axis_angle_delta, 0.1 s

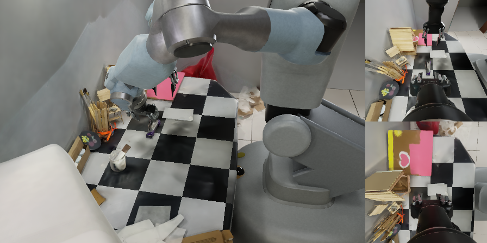R 429 -96 88, 0 0 -100, -100 0 0, 59. L 450 77 90, 0 -57 -82, -100 0 0, 52. Camera 152 1050 817, 14 -80 -59, -98 -18 0

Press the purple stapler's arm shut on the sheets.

done
